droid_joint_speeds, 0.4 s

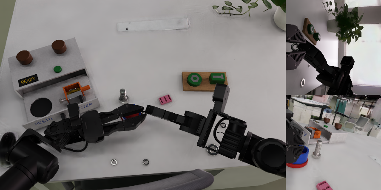R joints -35 -58 70 -117 -118 -5 -6, 452 -11 87, 53 77 -36, 12 -49 -87, 1. L joints -28 45 -57 -81 45 -21 -42, 443 20 89, 25 -96 -8, -97 -25 0, 18. Camera 147 37 767, 47 -4 -88, -8 -100 0

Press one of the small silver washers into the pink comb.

[0.00, 0.00, 0.00, 0.00, 0.00, -0.01, 0.01, 1.00, 0.00, 0.00, 0.00, 0.00, 0.00, 0.00, 0.00, 0.67]
